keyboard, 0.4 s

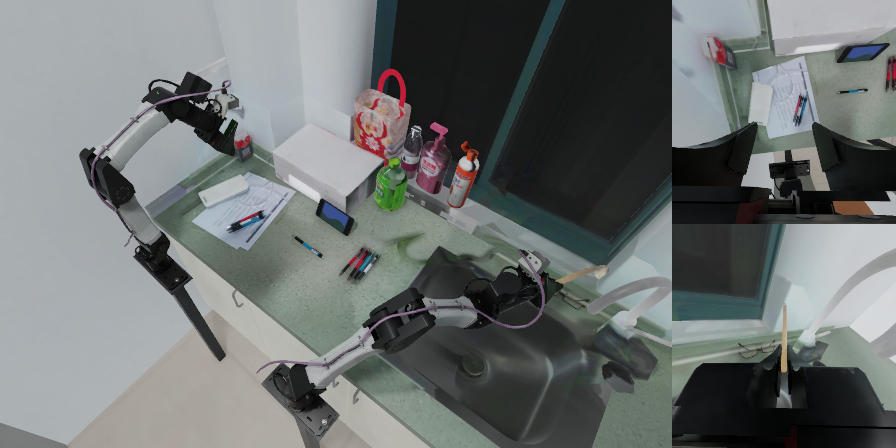R 577 924 517, 92 -13 37, 30 -35 -88, 7. L -348 836 956, 46 79 40, 70 -4 -71, 87. Camera 1312, 0 79 61, 100 0 0

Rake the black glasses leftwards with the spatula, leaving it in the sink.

R> d33 f18 s17 e2 j1 x7 L> a17 r7 s8 k2 j2
